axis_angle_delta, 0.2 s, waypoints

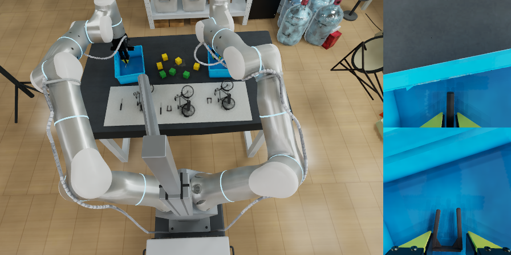R 810 -208 20, -2 -1 -100, -35 -93 1, 26. L 808 355 25, -1 0 -100, -6 -100 0, 6. Camera -174 -47 1000, 45 1 -89, -3 -100 -2

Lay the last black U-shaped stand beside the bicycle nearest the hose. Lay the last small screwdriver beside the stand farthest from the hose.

right position: 0.0 0.1 6.0; rotation: 0.24 -0.90 0.37 0.6; gripper: 0.0
left position: 0.1 0.0 5.7; rotation: 0.05 -0.91 -0.42 0.4; gripper: 0.0
